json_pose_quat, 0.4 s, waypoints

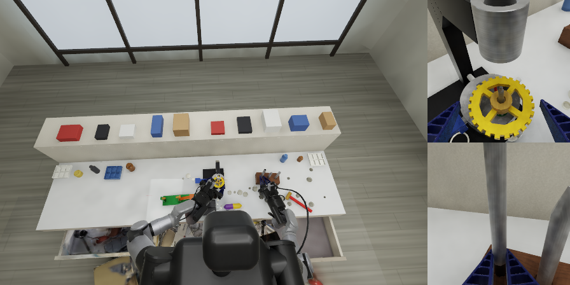R 462 -308 71, 96 25 -13, 26 -97 0, 15. L 434 -21 79, 70 -57 -42, -63 -78 0, 94. Camera 31 19 1317, 49 -2 -87, -5 -100 0
{"right": {"position": [0.462, -0.308, 0.071], "rotation": [0.084, -0.744, -0.098, -0.655], "gripper": 0.015}, "left": {"position": [0.434, -0.021, 0.079], "rotation": [0.180, 0.795, -0.282, 0.506], "gripper": 0.094}}

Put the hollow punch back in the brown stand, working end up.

{"right": {"position": [0.462, -0.308, 0.060], "gripper": 0.000}, "left": {"position": [0.439, -0.026, 0.076], "rotation": [0.181, 0.794, -0.284, 0.506]}}
